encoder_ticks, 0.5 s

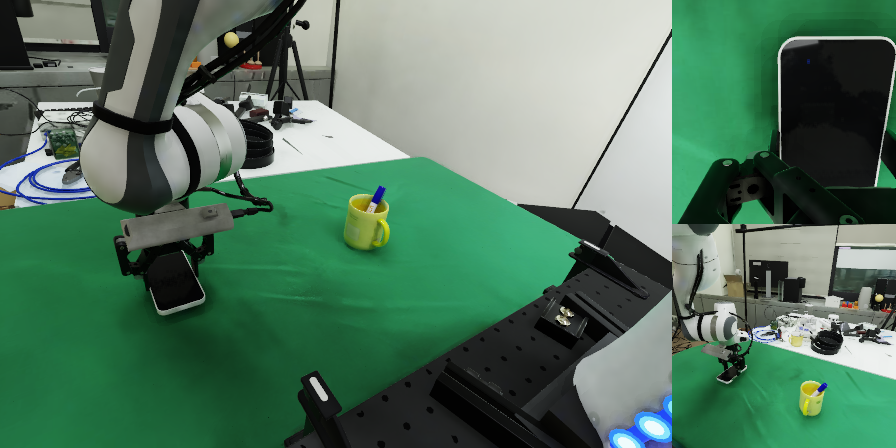R joints 27 60 1 -99 0 159 25, 554 284 19, 0 1 -100, 0 100 1, 75. Camera 43 355 459, 66 -53 -53, -55 -83 13
2351,2726,2059,920,2051,3860,2333,75

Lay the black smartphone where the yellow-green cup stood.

2357,2728,2052,920,2048,3860,2347,35
